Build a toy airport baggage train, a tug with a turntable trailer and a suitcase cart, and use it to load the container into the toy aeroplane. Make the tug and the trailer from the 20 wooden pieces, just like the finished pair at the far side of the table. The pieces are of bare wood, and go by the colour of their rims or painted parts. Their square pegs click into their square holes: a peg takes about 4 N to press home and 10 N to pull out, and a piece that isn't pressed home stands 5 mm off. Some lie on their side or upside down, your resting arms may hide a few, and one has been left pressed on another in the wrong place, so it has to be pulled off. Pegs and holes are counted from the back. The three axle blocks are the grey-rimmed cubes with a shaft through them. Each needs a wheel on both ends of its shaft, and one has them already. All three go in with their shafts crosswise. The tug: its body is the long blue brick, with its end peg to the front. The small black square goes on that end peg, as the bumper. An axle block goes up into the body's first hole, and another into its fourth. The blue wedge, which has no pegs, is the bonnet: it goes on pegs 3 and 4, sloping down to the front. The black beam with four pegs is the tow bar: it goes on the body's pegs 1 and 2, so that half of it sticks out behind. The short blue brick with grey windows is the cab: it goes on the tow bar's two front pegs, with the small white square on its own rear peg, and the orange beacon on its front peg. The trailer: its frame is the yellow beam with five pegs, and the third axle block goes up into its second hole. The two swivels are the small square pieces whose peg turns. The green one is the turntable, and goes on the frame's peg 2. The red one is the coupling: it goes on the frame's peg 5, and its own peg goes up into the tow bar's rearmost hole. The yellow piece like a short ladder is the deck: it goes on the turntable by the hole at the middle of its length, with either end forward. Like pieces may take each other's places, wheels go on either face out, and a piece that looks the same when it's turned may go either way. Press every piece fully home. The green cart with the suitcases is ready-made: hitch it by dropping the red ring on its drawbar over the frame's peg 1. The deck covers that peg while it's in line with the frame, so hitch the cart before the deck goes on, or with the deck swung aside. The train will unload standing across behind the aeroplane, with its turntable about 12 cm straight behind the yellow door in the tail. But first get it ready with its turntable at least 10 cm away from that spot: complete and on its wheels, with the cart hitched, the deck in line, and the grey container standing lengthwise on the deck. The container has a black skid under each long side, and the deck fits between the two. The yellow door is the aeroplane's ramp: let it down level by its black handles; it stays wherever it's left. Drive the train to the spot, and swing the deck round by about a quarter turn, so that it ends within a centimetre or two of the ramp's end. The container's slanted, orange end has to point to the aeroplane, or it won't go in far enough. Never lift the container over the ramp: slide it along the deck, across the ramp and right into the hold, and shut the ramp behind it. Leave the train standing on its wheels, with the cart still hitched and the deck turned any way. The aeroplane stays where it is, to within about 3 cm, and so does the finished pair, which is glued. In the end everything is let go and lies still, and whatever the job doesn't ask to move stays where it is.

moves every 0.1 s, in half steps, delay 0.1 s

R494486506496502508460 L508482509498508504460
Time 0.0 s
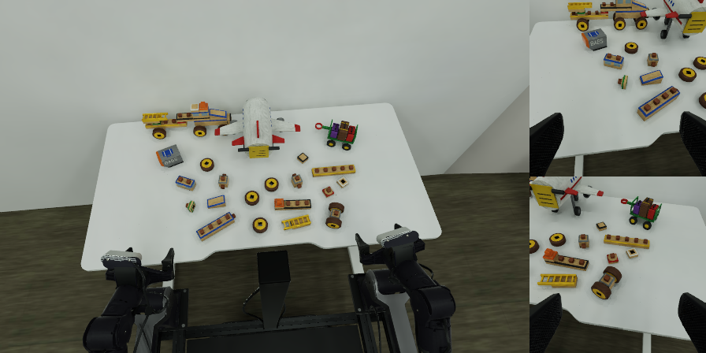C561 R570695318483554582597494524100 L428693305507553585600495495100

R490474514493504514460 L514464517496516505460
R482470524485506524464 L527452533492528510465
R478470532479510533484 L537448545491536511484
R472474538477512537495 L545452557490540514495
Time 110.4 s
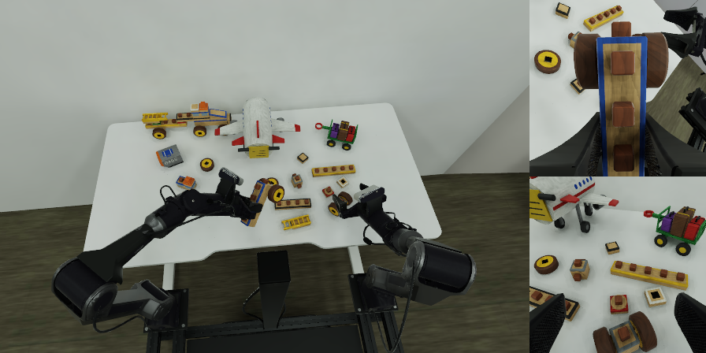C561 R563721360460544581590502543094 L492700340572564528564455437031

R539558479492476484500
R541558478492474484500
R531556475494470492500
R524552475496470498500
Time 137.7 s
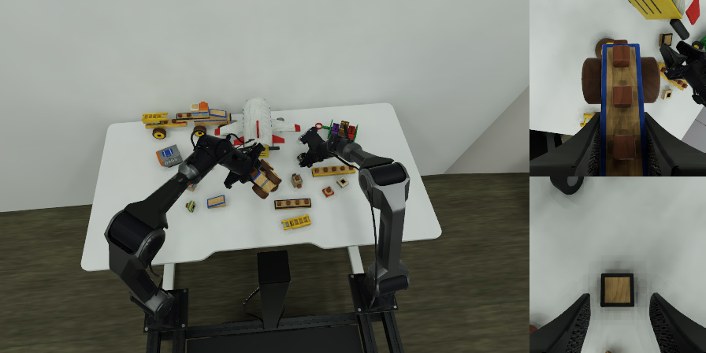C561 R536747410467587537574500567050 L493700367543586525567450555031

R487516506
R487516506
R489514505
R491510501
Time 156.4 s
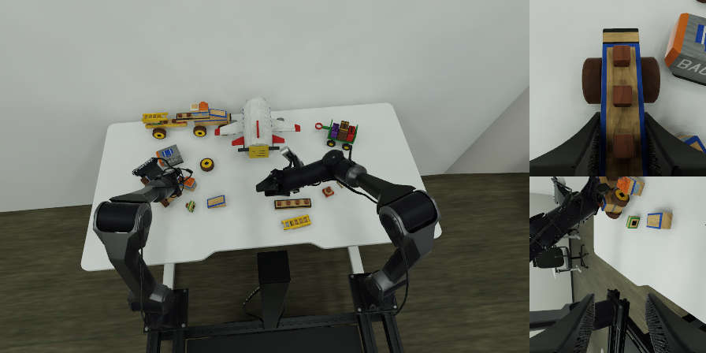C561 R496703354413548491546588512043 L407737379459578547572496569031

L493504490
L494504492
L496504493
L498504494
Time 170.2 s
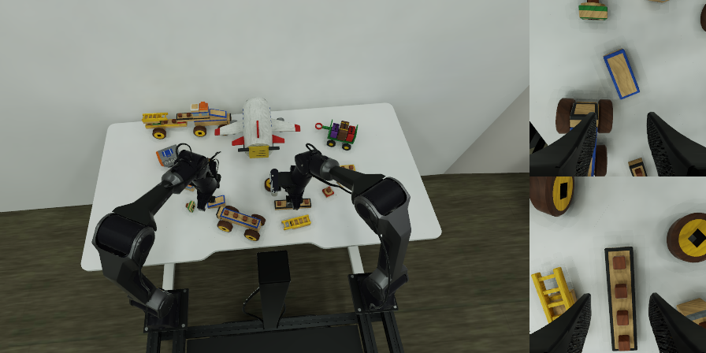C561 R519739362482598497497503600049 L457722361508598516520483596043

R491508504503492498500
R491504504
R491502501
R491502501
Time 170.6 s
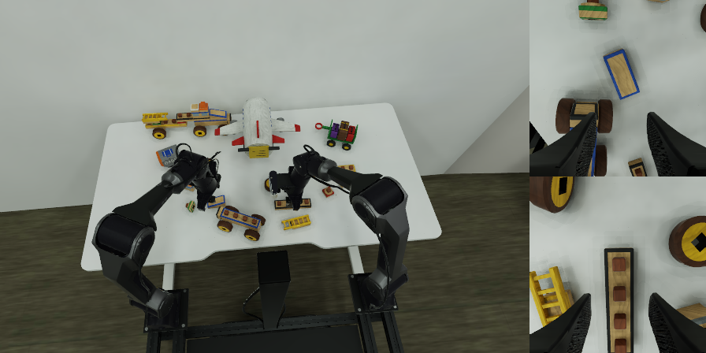C561 R519740362483599498494501600049 L457722361508598516520483596043

R491502501
R493502500
R496502501
hold
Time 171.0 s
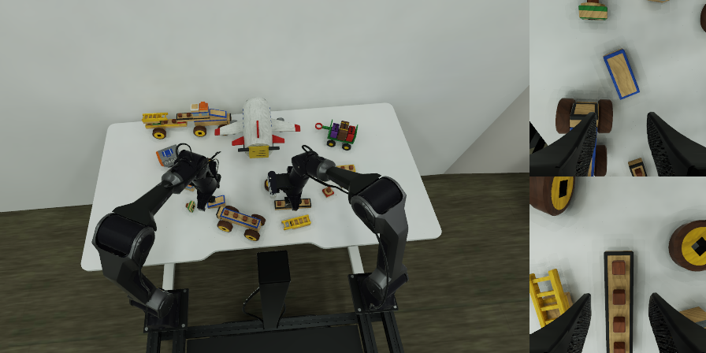C561 R518740362483599498493501600049 L457722361508598516520483596043

hold
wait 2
R496516498
R493530497
R492536496
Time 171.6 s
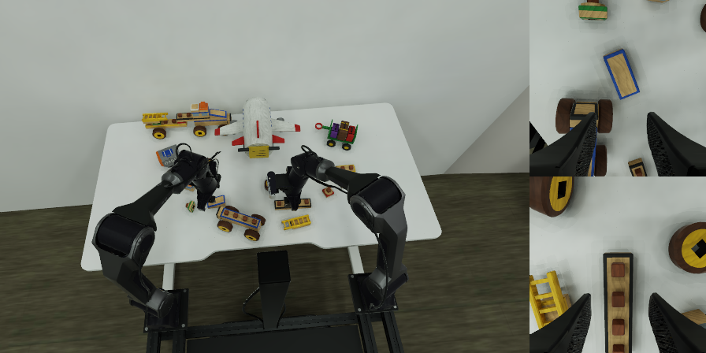C561 R517741363483599498493501600049 L457722361508598516520483596043

R497530492
R499526491
R499524491
R500524493
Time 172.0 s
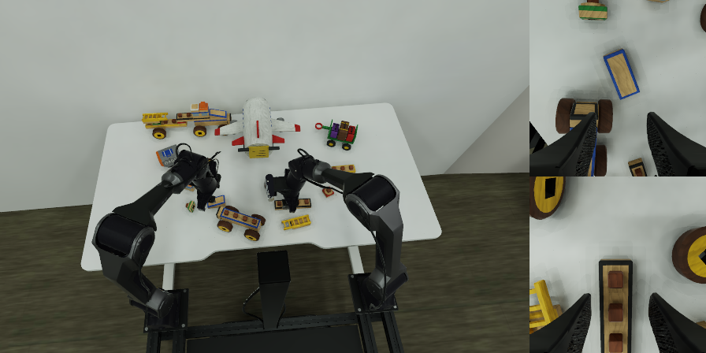C561 R516745363483599499492500600049 L457722361508598516520483596043

R500524493
R499524491
R499524491
R501518490
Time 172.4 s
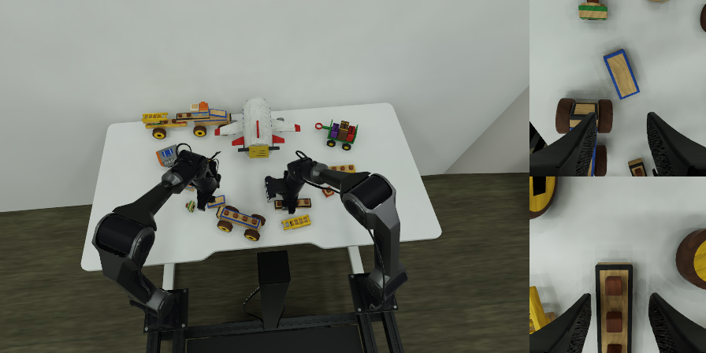C561 R515749363484599499492499600049 L457722361508598516520483596043

R501512490
R501508490
R501506490
R502506489
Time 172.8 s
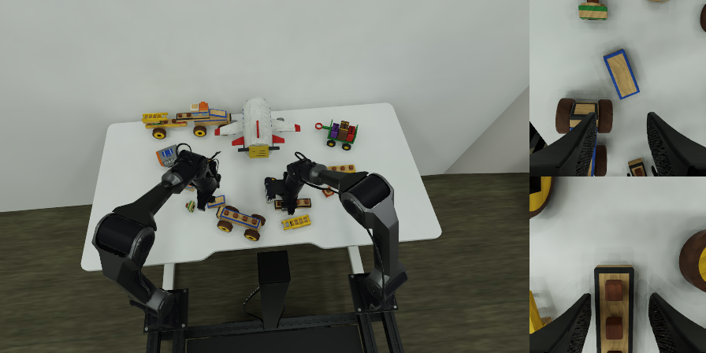C561 R515750363484599499492499600049 L457722361508598516520483596043

R503506491497502502460
R502504492498500501460
R501502497498500501466
R502500499500502500470
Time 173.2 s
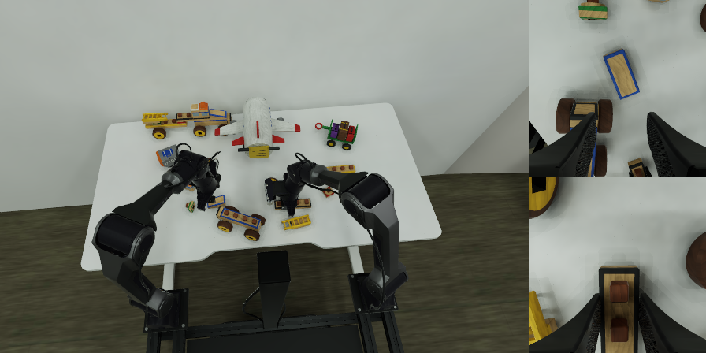C561 R515750362484599498492500600031 L457722361508598516520483596043

R502500499500500500470
R501500497500502500470
hold
hold
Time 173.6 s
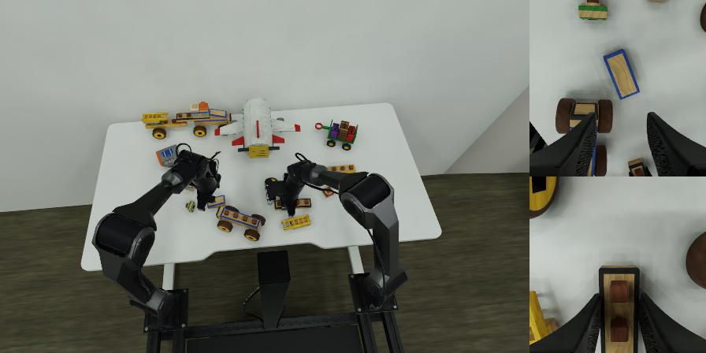C561 R515750362483599499492500600031 L457722361508598516520482596043

hold
hold
R499470498 L480482506504498499500
R499440498 L461464514509496499500
R482420491501506502490 L443456519513494501500
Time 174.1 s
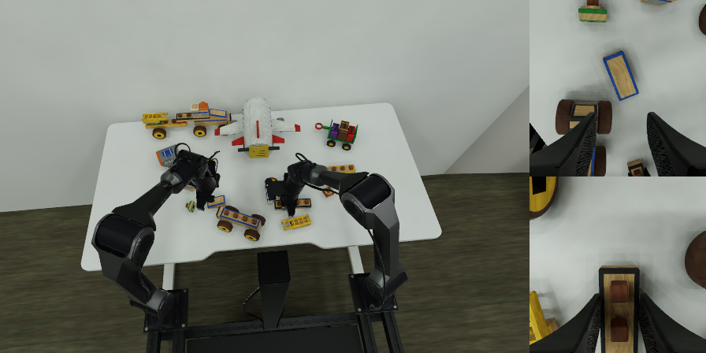C561 R515749362483599498494501600031 L456721362508598517519481596043

R463412488502510503490 L434458520514494500500
R454416485502514503490 L432464516513494501500
R448424479501520502490 L434478513509496503500
R444432473501524502490 L441492508508496504500
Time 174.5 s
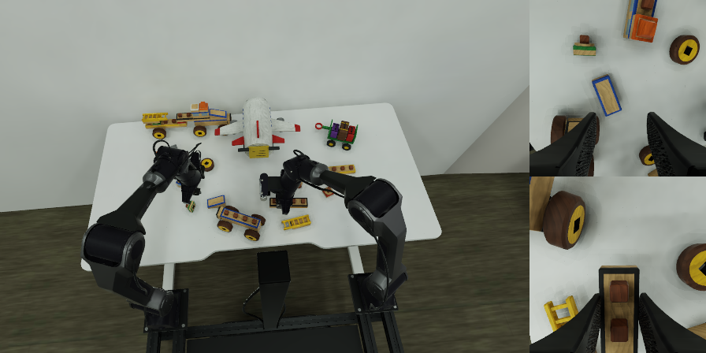C561 R509736358481598498502502600031 L444714366507596526515473595043

R439436469502526499490 L443500504505496504500
R459452482502518499490 L462502501
R458456480503518501490 L481502500
R455458475503520501490 L494502499
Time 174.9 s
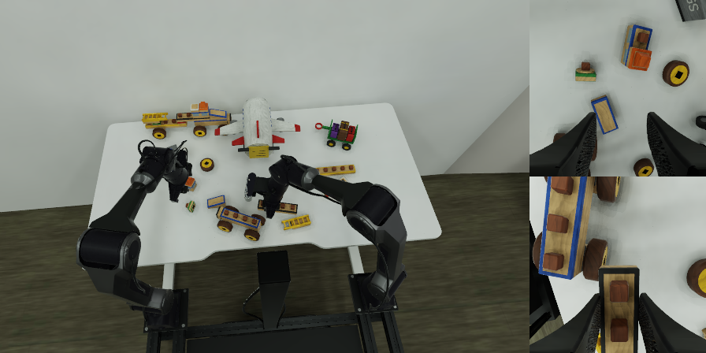C561 R501731352482598499514504599031 L437713367505596528512472595043

R452458472503522501490
R456460474503520501490
R463470481503516501490
R470478487506512501490
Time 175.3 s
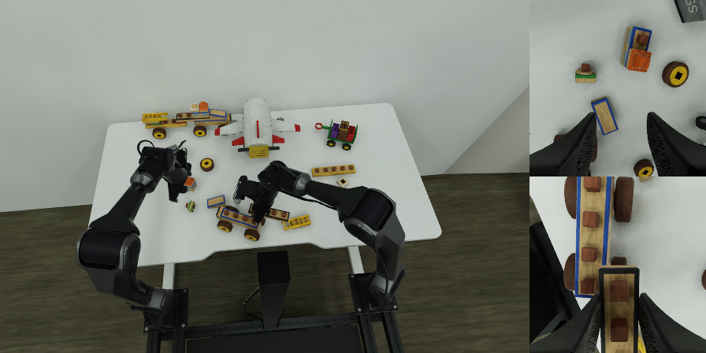C561 R493727346483598500527505596031 L436713367505596528513471595043

R475484490506510501490
R479488494506506501490
R480488499506506501490
R481490500506504501490
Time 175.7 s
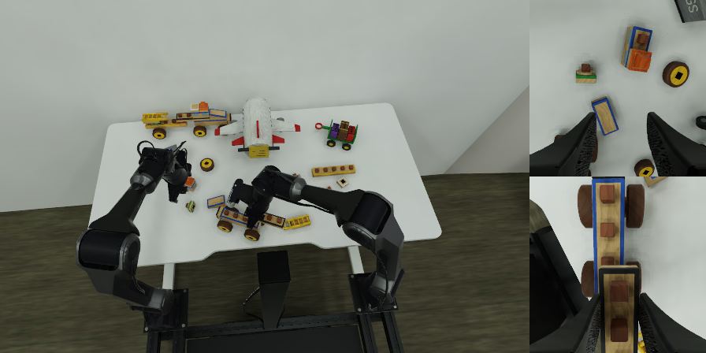C561 R491726343483599501531505595031 L436714367505596529513471595043

R479490502506504501490
R480492499506504501490
R482490502506502501490
R487490506
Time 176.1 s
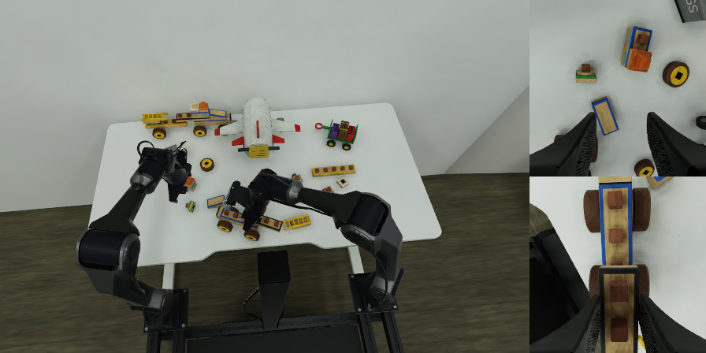C561 R488726341484599501534504594031 L436714367505596529513471595043

R491490511506500501490
R492490513
R492488513506498501490
R493488512506498501490
